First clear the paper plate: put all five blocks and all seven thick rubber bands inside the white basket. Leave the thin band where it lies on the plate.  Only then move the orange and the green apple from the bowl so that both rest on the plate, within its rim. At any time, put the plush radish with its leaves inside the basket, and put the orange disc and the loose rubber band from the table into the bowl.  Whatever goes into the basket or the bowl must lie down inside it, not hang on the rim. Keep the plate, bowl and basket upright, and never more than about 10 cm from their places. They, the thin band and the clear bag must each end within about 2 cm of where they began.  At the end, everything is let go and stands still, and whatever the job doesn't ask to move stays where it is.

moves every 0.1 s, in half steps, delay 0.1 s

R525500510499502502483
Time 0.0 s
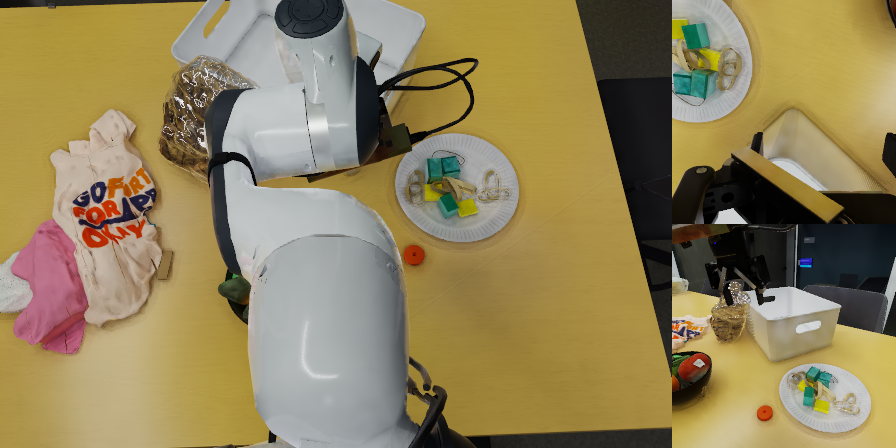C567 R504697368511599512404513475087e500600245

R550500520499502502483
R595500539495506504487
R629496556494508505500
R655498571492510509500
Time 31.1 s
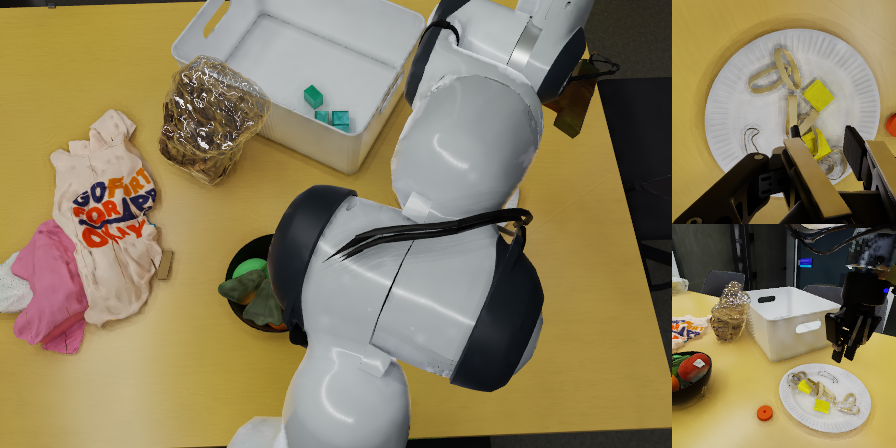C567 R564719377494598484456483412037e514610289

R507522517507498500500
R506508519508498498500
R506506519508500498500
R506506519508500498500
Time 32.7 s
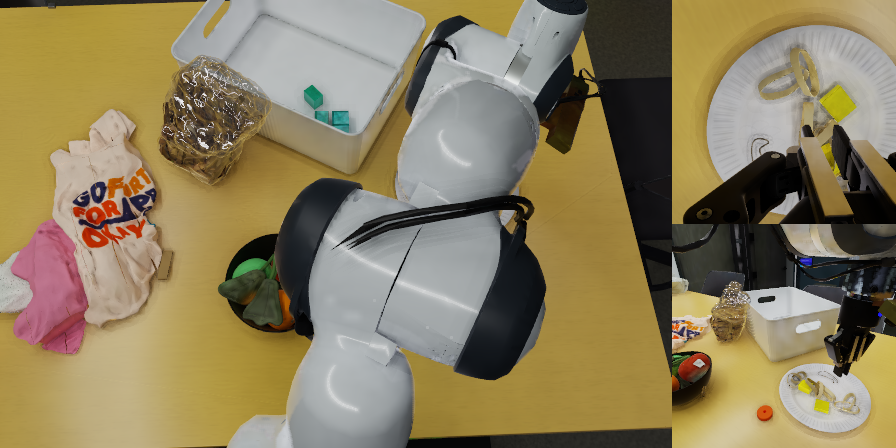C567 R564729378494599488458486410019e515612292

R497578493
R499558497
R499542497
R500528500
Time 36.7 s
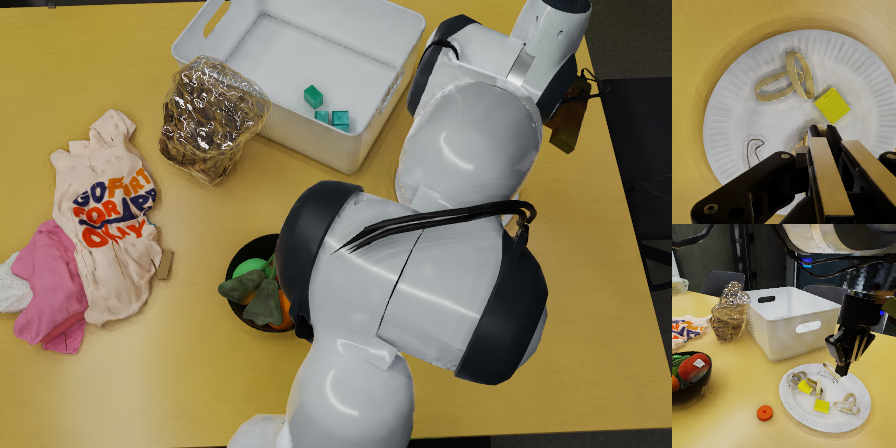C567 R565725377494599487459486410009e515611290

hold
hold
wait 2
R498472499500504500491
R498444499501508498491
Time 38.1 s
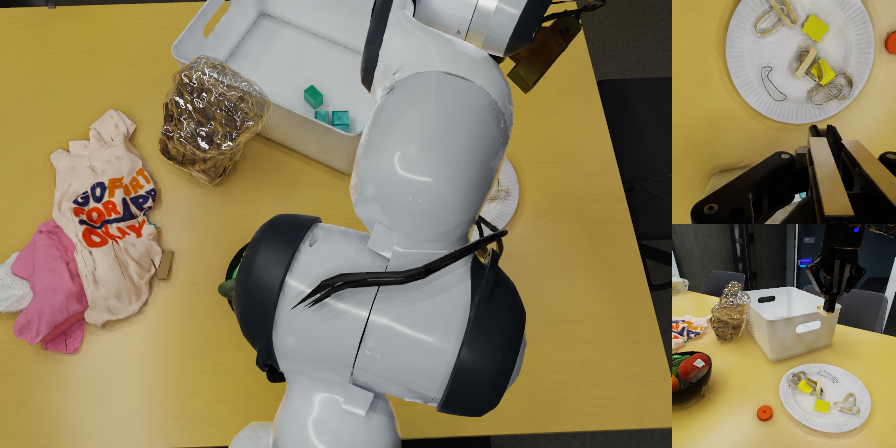C567 R543693391497600496432494427009e507607283

R365512628506540495491
R369516636507536493491
R372522642506528495491
R371526647506520495491
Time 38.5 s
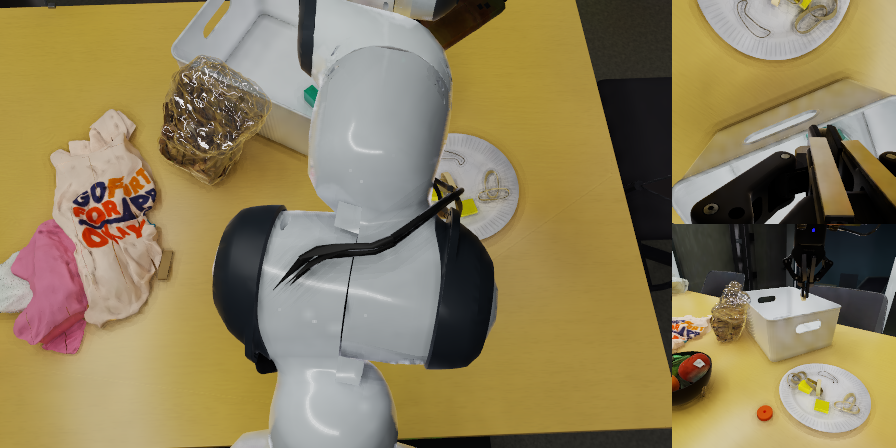C567 R521693406499600498419498441009e503610290

R374546646504512498491
R376564643503506499491
R387598631
R400622620
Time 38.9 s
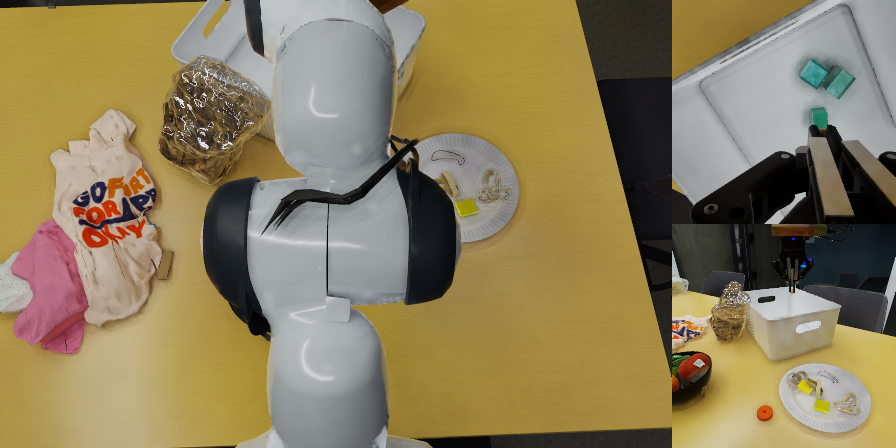C567 R500698423500600500417500444009e498619303

R422652602
R440670590
R462668573
R479658558
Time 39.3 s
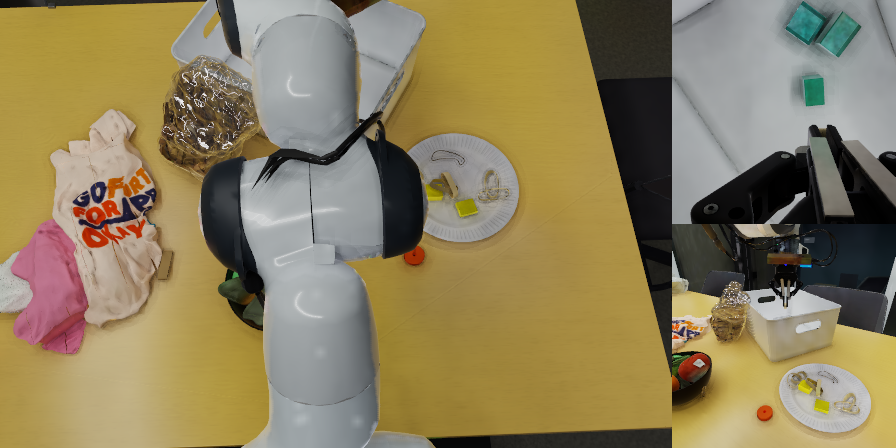C567 R489720433500600498417499445009e495631315

R491626545
R495600535
R497572529
R496556527
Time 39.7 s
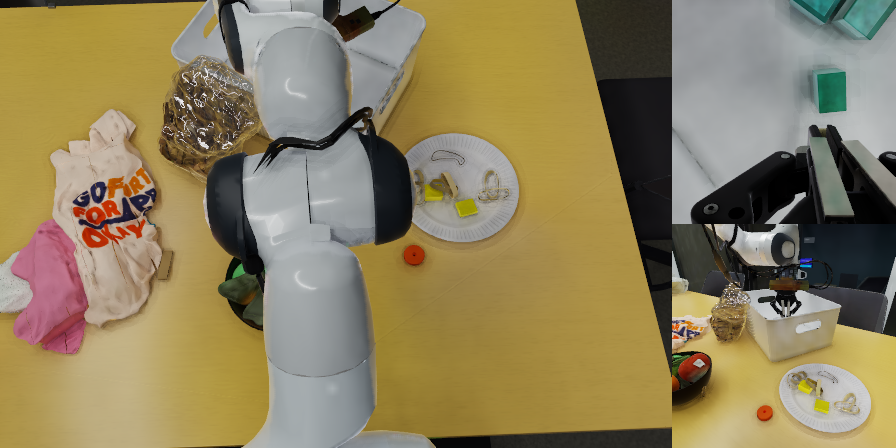C567 R488736435501600498417499445009e494638321

R496538524
R497526522
R497520522
R498516520
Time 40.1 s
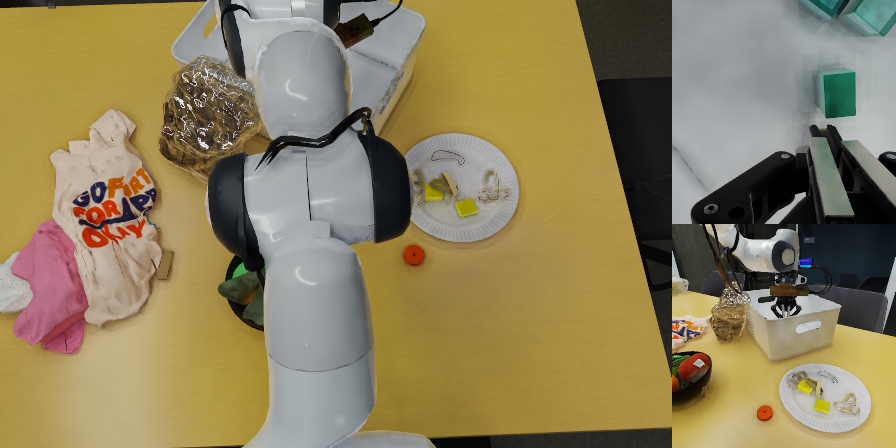C567 R488739436501600498417499445009e494640322

R498518520
R497518518
R501514513
R502508508
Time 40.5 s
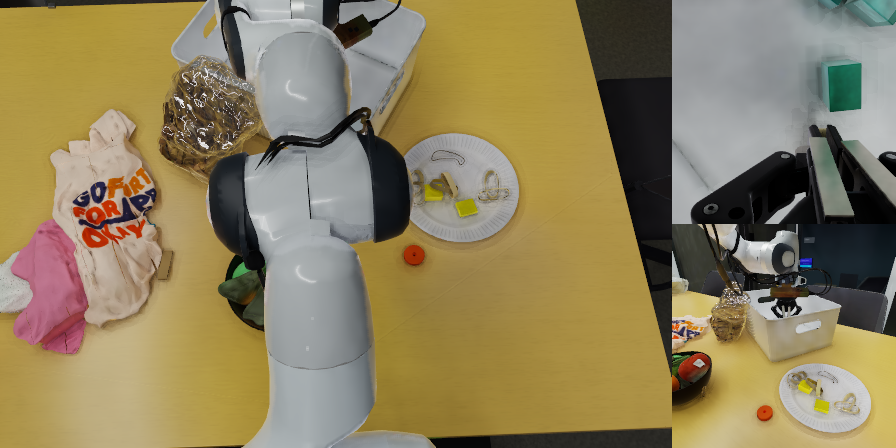C567 R487741438500600500417500445009e494641322

R502500504
R502496501
R501496498
R499496497
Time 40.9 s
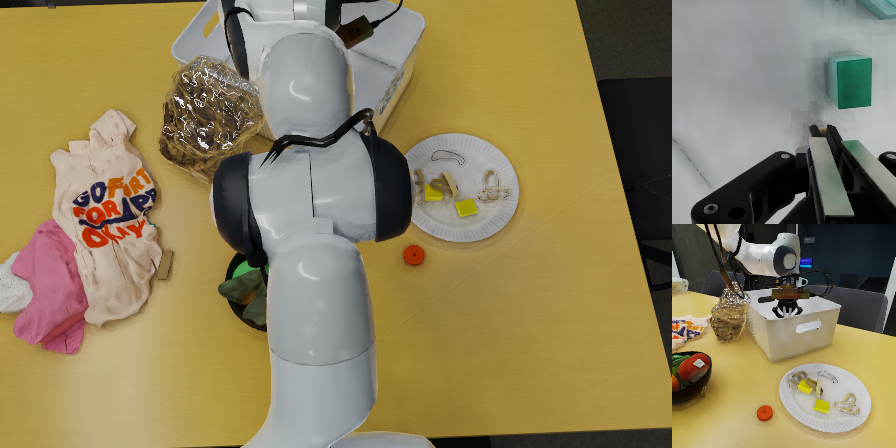C567 R488741439499600500416500445009e494642323

R499498494
R499498494
R499498494
R501498496
R501498496
R501498496
R501498496498500499514
R501498496498500499514
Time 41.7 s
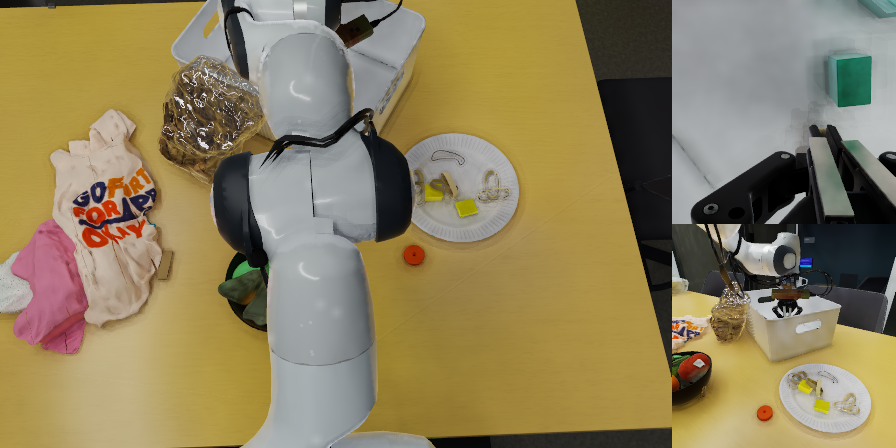C567 R487741439499600501417500445009e494642323

R501498496498500499514
R499498494498500499505
R499498494
R499500494
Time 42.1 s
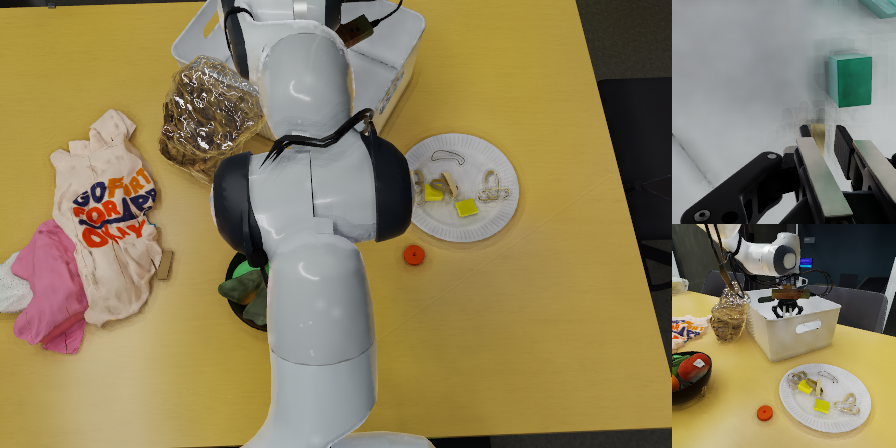C567 R487741439500600501417500445023e494642323

R499498494
R501498496
hold
hold
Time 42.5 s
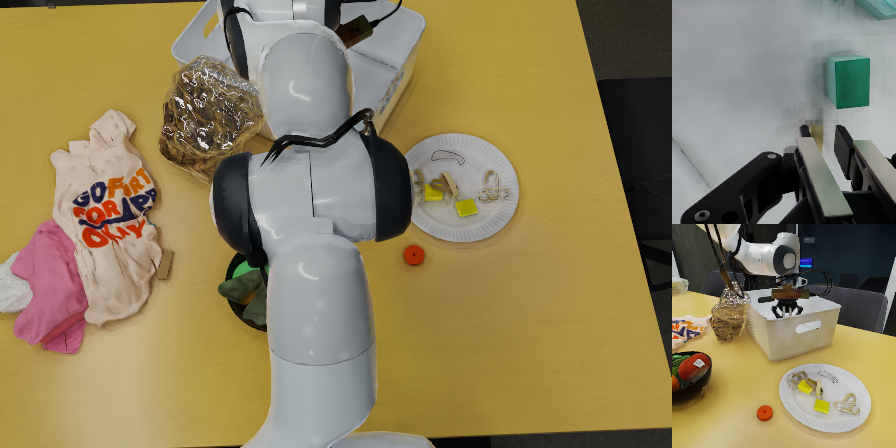C567 R487741438500600500417500445023e494642323

hold
R501470498
R501442498
R500394500
R502354501
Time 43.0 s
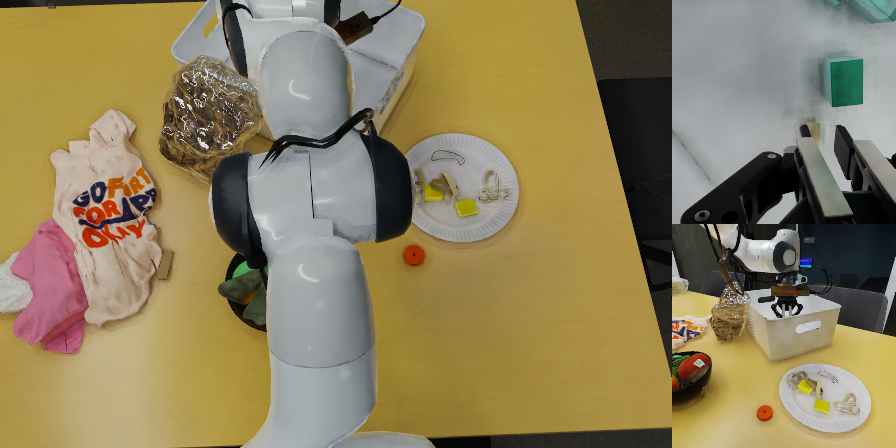C567 R487736438500600499417500445023e494639321

R506328499
R511318495
R534330475
R556348458
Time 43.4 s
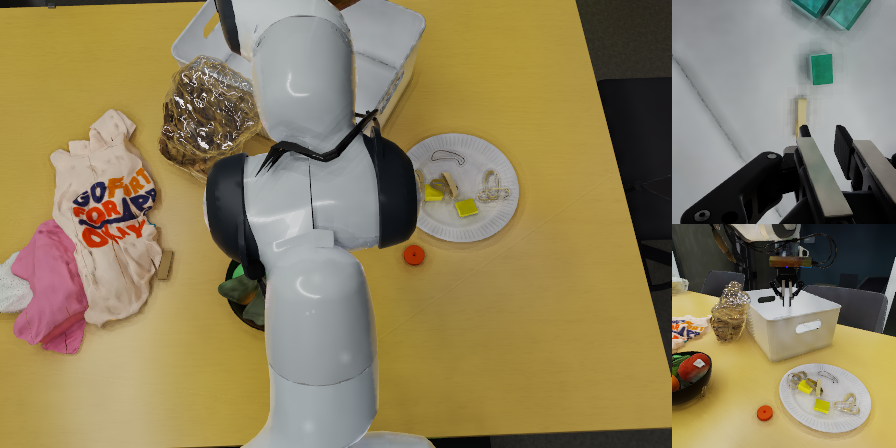C567 R489708436501600500416500445023e495632316

R589390431
R615428407
R633470385498500506500
R637496369498504510500
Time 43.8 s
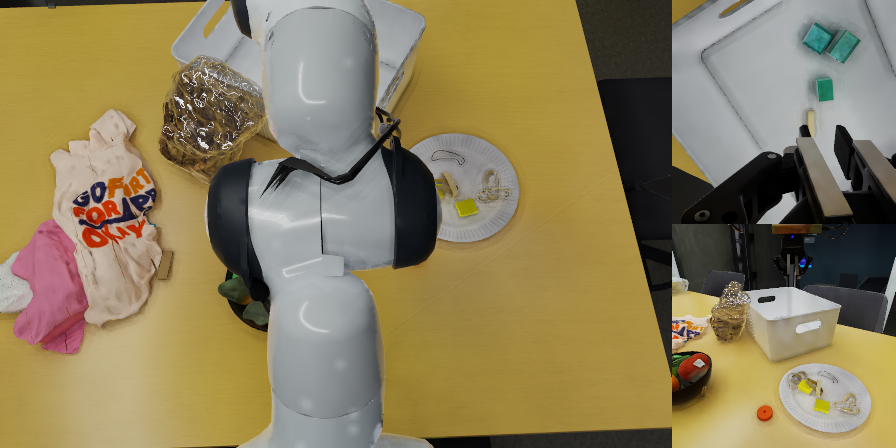C567 R504692426502600499415501448023e499622307

R632508365499512516500
R626512368501520523500
R622516370502528526500
R620518376502532528500
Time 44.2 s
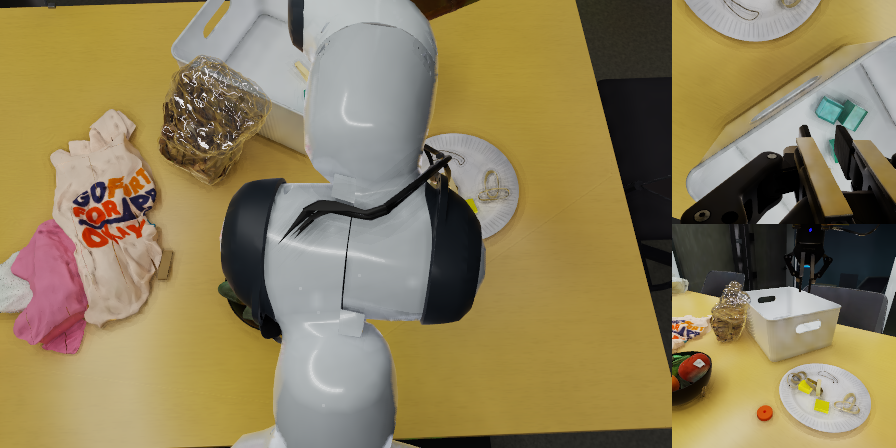C567 R526692406495600494409493458023e505612294

R618534382504536529500
R616546388503538531500
R608574400504538529500
R600598411502538528500
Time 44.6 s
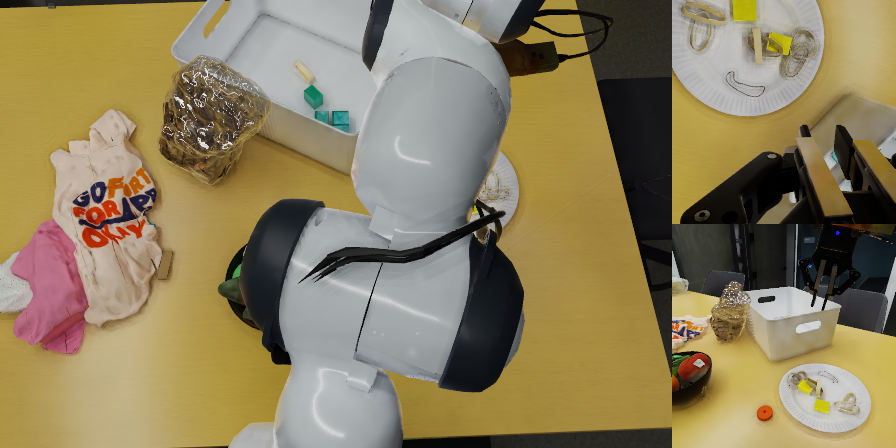C567 R546697387480598493405479479023e510608285

R574620439506532523500
R555634463506528519500
R531626490507520515500
R519614508506514509500
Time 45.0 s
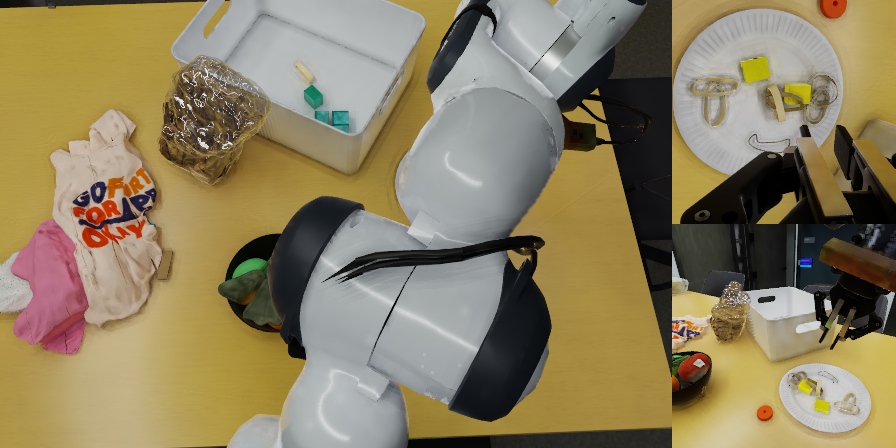C567 R556713375468594495406467496023e514608285

R511578520507508505500
R510544524509502501500
R511520527510500500500
R511508527513500499500
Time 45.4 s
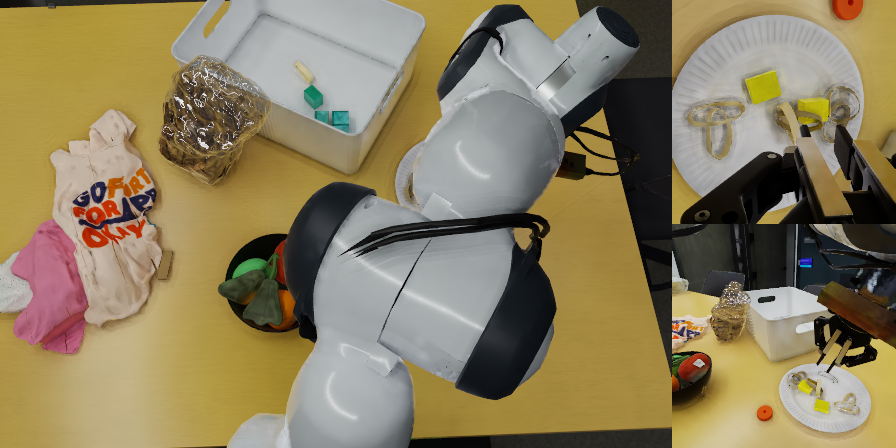C567 R556722374465594494406465500023e516610288

R511506527513500499500
R510506524510498500500
R509506518507498500500
R506508512
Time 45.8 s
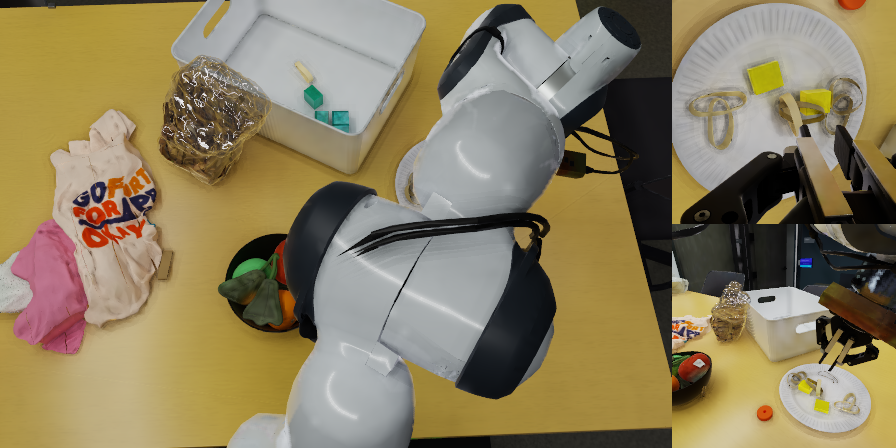C567 R556722376466594498406466498023e516610288

R506506509
R504506505
R503502502
hold
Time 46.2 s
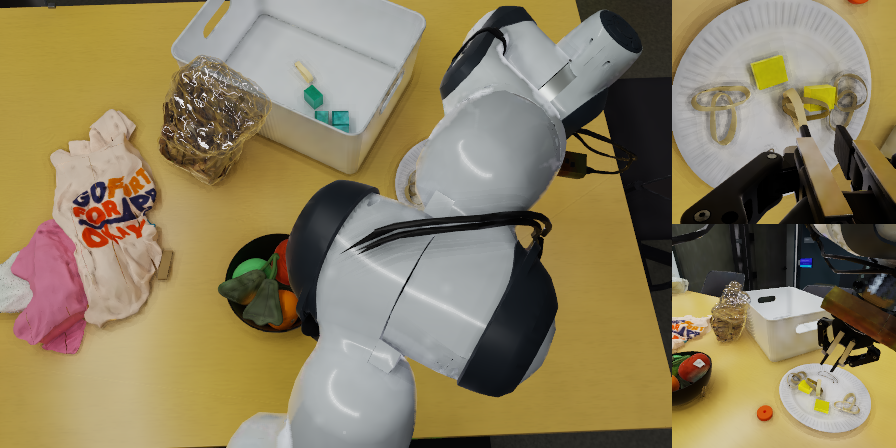C567 R557724377465594499406465498023e517611289

R501496503
R501496503
hold
hold
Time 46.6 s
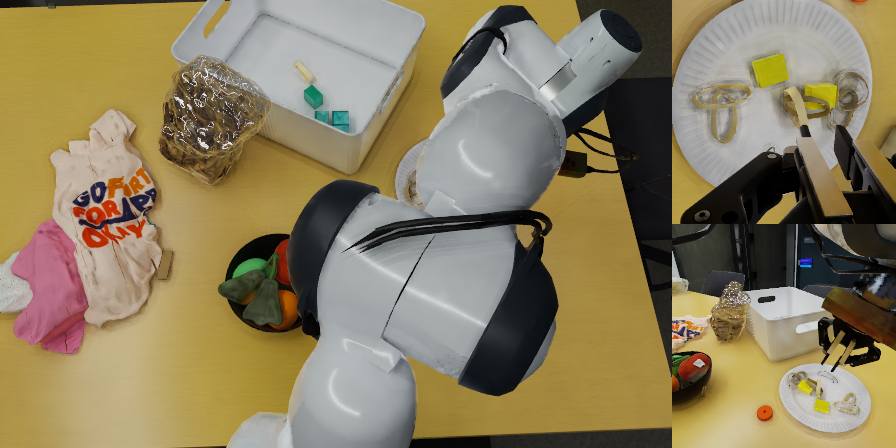C567 R557723378466594499406466497023e517611289

hold
hold
R487522498499510497540
R476544500499520494540
R466572500500528490538
